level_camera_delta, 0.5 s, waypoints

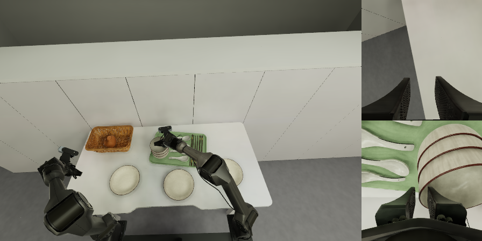R -110 866 552, -16 87 47, -98 -7 -19, 17. L -603 778 346, -35 87 35, 88 43 -18, 26. Camera 987, -2 76 65, 100 3 0

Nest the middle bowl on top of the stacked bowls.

R517443485499500500501 L500500500500500500500
